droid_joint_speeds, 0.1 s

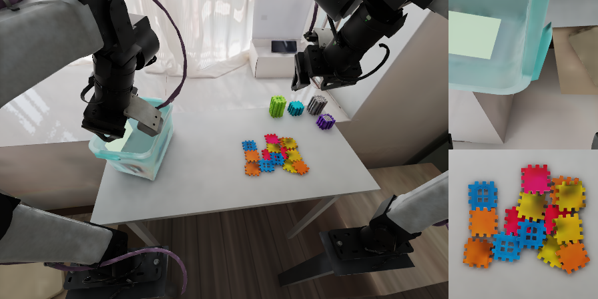R joints 36 89 104 -83 13 33, 286 -148 312, 42 3 -91, 1 -100 -2, 68. L joints -19 81 81 -88 -26 76, 242 304 247, 17 41 -90, -98 12 -13, 61. Camera -92 103 560, 62 -10 -78, -10 -99 5

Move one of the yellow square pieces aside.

[0.01, 0.01, 0.00, -0.02, 0.03, -0.01, 0.24, 0.13, 0.00, 0.11, -0.03, 0.15, -0.25, 0.30]
